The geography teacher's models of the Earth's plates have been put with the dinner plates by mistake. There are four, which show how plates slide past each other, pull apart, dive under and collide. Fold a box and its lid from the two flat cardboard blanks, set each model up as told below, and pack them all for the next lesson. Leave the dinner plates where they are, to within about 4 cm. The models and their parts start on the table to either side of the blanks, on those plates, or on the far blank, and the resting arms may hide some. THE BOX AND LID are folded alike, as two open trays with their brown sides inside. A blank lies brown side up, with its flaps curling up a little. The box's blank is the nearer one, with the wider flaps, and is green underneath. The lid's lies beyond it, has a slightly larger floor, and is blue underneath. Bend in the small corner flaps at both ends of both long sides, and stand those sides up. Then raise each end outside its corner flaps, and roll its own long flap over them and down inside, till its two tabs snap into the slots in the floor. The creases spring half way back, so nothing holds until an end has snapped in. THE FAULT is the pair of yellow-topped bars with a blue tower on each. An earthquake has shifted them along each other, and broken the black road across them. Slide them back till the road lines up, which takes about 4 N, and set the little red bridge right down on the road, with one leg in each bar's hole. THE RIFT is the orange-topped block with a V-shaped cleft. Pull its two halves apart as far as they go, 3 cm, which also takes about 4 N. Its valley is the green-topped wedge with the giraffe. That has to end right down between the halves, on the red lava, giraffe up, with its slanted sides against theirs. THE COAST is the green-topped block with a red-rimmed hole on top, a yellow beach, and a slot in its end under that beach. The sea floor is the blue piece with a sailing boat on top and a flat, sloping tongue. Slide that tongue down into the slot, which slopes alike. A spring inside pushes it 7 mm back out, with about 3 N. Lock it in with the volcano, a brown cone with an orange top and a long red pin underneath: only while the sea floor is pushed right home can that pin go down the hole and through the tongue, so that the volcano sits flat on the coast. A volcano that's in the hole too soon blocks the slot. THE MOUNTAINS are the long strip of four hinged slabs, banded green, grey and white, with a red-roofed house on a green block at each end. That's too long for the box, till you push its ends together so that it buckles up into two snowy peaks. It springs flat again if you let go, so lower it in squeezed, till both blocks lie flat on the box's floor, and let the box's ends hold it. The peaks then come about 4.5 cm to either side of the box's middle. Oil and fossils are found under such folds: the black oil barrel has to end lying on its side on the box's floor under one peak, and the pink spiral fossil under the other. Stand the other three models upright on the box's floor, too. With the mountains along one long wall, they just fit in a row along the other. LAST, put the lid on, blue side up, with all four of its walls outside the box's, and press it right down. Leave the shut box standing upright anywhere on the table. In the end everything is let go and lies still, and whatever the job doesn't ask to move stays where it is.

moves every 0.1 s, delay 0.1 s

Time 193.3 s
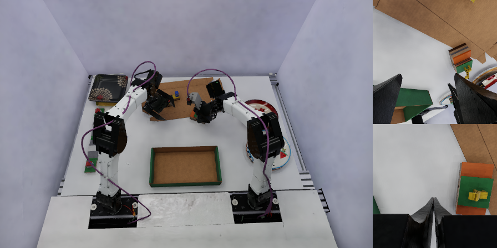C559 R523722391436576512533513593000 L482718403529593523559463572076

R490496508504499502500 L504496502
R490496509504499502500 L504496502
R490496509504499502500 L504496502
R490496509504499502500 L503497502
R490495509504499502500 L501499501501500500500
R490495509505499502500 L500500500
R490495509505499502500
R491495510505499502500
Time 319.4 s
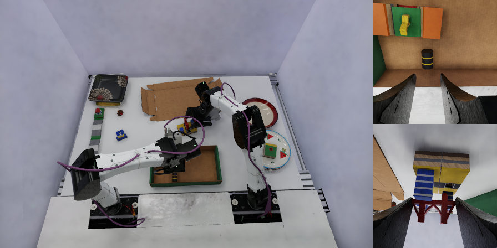C559 R507727388463593498525508404059 L493717330502595533600498502035

R504509493496501498490
R504508494496501498490
R504507494496501498490
R504507494496501498490
R504507494496501498490
R504507493496501498490
R504507493496501498490
R504507494496501498490
R504507494496501498490
R504507494496501498490
R504507494496501498490
R504506494497501498490
R503505495497500498490
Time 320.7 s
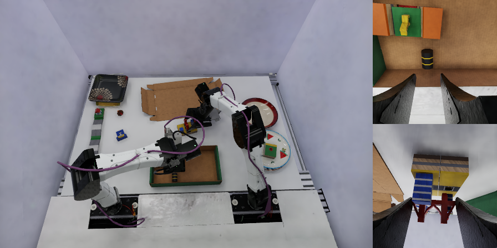C559 R507729388463593497525507403059 L493717330502595533600498502035

R503504495
R502503496
R502501497
R502501497
R502501497
R502501497
R502501497
R502501497
R502500497
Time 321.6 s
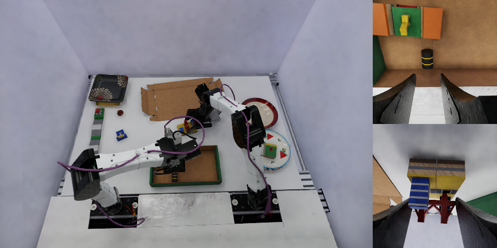C559 R507729387464593496525505403059 L493717330502595533600498502035

R501500498
hold
hold
hold
hold
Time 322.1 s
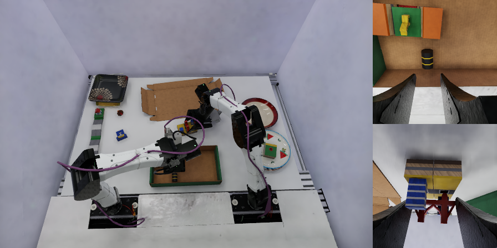C559 R508730386465593494525503403059 L493717330502595533600498502035

hold
R500501500
R500502501
R500503501500501501490
R499504501
R500504501
R500505502
R500507501
R500509502
R500510501
R500510501
R500508501
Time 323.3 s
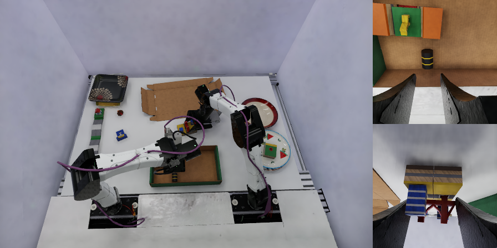C559 R508732387464593494525504403059 L493717330502595533600498502035

R500506501
R501506500
R501506500
R501506500
R501506500
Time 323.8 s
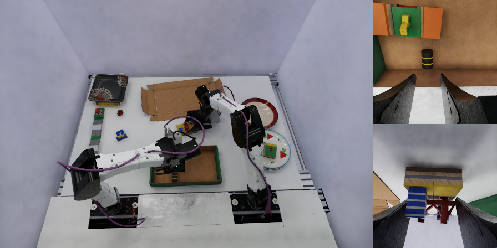C559 R507732386463593494525504403059 L493717330502595533600498502035

R501506501
R501506500
R501506501
R501506500500501500520
R501506500500501500520
R501506501500501500519
R501503502
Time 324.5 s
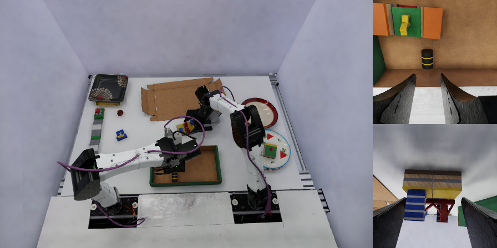C559 R507733386463593494525503403078 L493717330502595533600498502035

R500500503
R500499502
R500499502
R500499502
R500499502
R501494502
R501489502
R501480502
R500472503
R500461503
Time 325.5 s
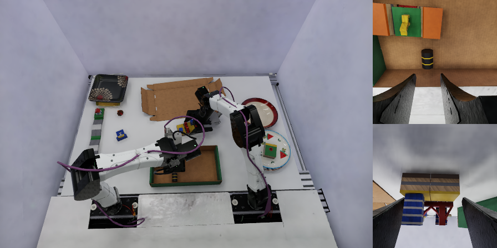C559 R508733385464593492525501403078 L493717330502595533600498502035

R499450505503500501500
R499443505504500501500
R500439503504500501500
R515448496503503499500
R530458490503506496500
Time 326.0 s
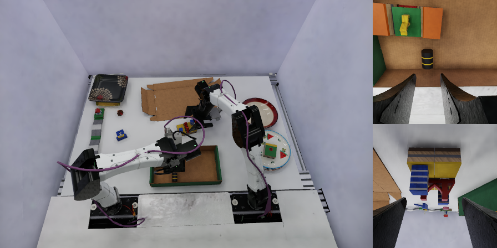C559 R507723387465593492524501403078 L493717330502595533600498502035

R543466484503508494500
R538473488503507495500
R539479489503507494500 L505498514502499501500
R539483490503507494500 L510497528504497501500
R545486485502508492500 L514494542507495501500
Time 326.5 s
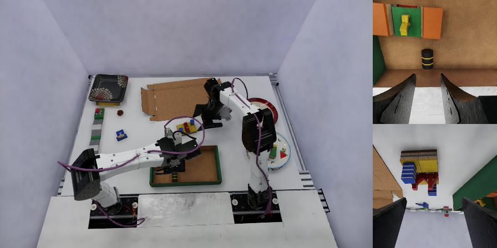C559 R520718381471595494517499401078 L494717330500595532600499502035

R535483489503507494500 L514492539507496500500
R537480491504507494500 L514489542509496499500
R538482489503507493500 L516488544510496499500
R545485484502508492500 L519487552511495499500
R537486487502507493500 L514490543510496499500
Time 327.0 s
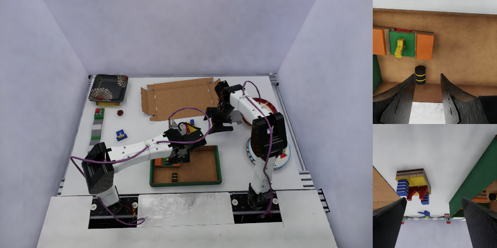C559 R532716378477597496509498400078 L498716342497593537600500507035

R539485486502507493500 L512491544510496500500
R540486485502506492500 L514491545510496500500
R546488481502507491500 L519489553511495499500
R538487485502505493500 L513491544510496500500
R539487485502505493500 L510493544510496500500
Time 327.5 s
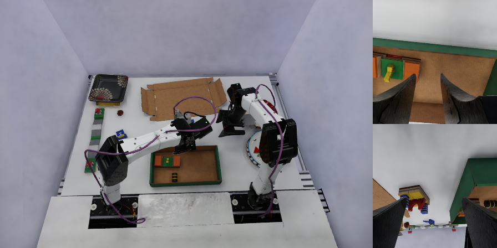C559 R548715373486599497497497400078 L503716357494590544599500514035

R539489484502504492500 L512492545510496500500
R545492479501505491500 L517491554511495499500
R537491483501504492500 L513492545510496499500
R539490484501504492500 L510494545509496500500
R540491483501503492500 L511494545510496501500
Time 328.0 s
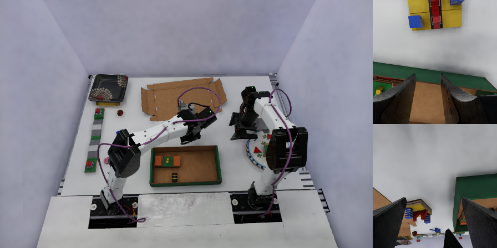C559 R560714369492600499488498401078 L507716370491587549598500518035

R546494478500504491500 L516492553511495500500
R538493481500503492500 L509495543509496501500
R538492481501502492500 L505496542508495502500
R539493481500502492500 L505495543508495502500
R545495478500504491500 L511493551510495501500
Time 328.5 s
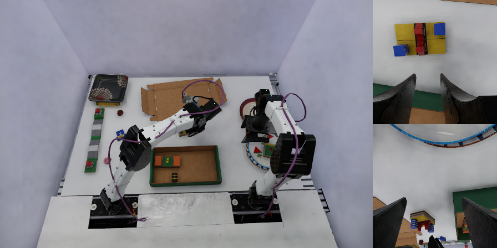C559 R572714365498600498482498402078 L513716382489583554598498522035

R538494483500503492500 L505495541509496502500
R537494482500502491500 L497497526506497503500
R538494482500502491500 L492495513504498503500
R542495479500503491500 L495490510504498502500
R538494482501503492500 L497490510504498501500
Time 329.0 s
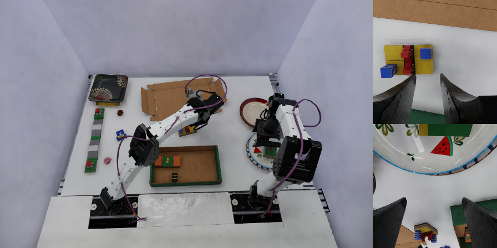C559 R588715359505600496473498404078 L515717392487581558597498524035

R532496485501501492500 L497490510504499500500
R526497489501499492500 L497493510504498500500
R524499491501499493500 L497495509503499501500
R523498492502500493500 L497495509503499501500
R521497493502500493500 L497495509503499501500
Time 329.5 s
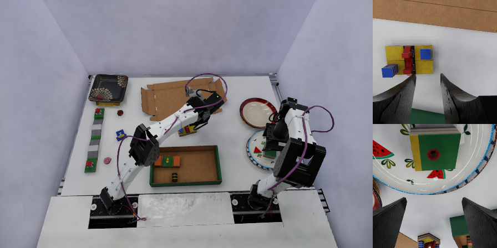C559 R597716356509599495469498405078 L515716392487580558597498525035

R518497494502500493500 L497495510504499500500
R516495495502500494500 L498494510504499500500
R516495495502500494500 L498495510504499500500
R516495495502500494500 L499495509504498500500
R515496494502500494500 L499495509503498499500
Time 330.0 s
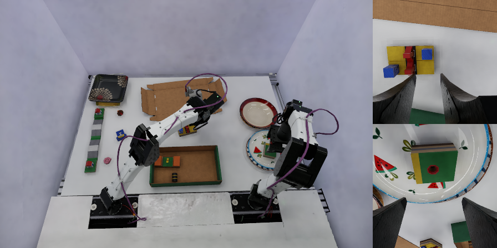C559 R601717354511599494468498405078 L515716392486580558597499524035

R512495495502499494500 L499495509503498499500
R510494496502499495500 L499495509503499499500
R508493498502499495500 L498496508503499500500
R507493498502499495500 L498496508503499500500
R507493498502499495500 L498496508503498500500
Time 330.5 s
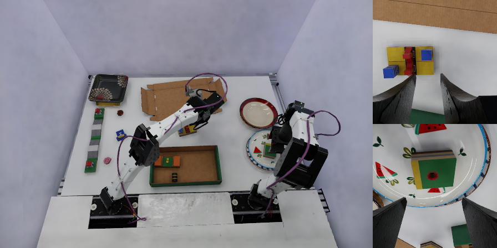C559 R602718354512599495468499405078 L515716392486580559597499524035

R507493498502499496500 L498496508503498500500
R506493498502499496500 L498497508503498499500
R506493498502499496500 L498497508503499499500
R506493498502499496500 L498497508
R506493498502499496500 L498497507
R506493498502499496500 L498497507
R506493498502499496500 L498497507503498499500
R506493498502499496500 L499496508503498499500
R505493498502499496500 L499496508503498499500
R504496498501500497500 L499496508503499499500
R502499499 L499496508503499499500
